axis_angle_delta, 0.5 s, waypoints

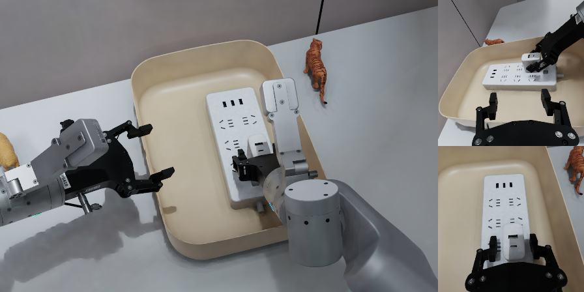R 549 -129 68, 78 -8 -63, -11 -99 -1, 48. L 556 32 140, 24 -93 -28, -95 -17 -25, 62. Camera 118 78 808, 52 -17 -83, -31 -95 0

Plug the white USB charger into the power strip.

right position: -1.3 0.1 2.6; rotation: 0.24 -0.86 0.45 0.5; gripper: 4.8
left position: 0.0 0.0 0.0; rotation: -0.85 -0.45 -0.27 0.1; gripper: 6.3
